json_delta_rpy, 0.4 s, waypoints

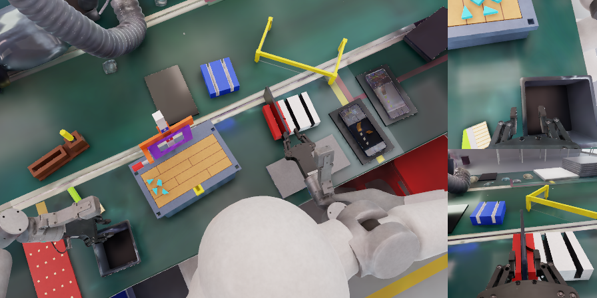R 300 -273 100, 99 -7 -16, -8 -100 -1, 25. L 284 307 79, -18 -54 -82, -98 7 17, 31. Camera 90 43 1037, 26 -12 -96, -42 -91 0

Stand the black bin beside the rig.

{"right": {"rotation": {"roll": 0.0, "pitch": -0.1, "yaw": 0.0}, "grip": 0.36}, "left": {"position": {"x": -1.0, "y": -0.9, "z": -21.4}, "rotation": {"roll": -0.1, "pitch": -0.2, "yaw": -0.1}}}
